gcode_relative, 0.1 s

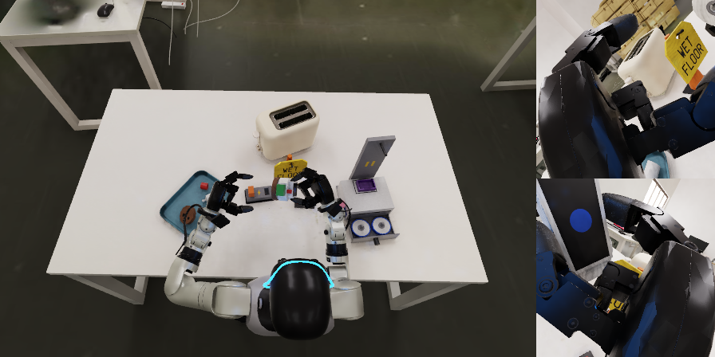R 309 -21 238, -17 97 16, 80 4 60, 46, tips 3 56 133, 1 111 128, -40 45 61. L 299 107 231, 10 -99 -8, -75 -2 -66, 79, tips -9 -38 132, -10 -131 135, -41 -42 56. Camera -120 48 1046, 50 1 -87, 1 -100 0

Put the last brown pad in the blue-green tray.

T1 G91 G1 X0.0 Y0.0 Z0.0 A0.0 B0.0 C0.0 S0.0
T2 G91 G1 X-0.7 Y-11.1 Z7.9 A-2.3 B-2.1 C-1.8 S83.3
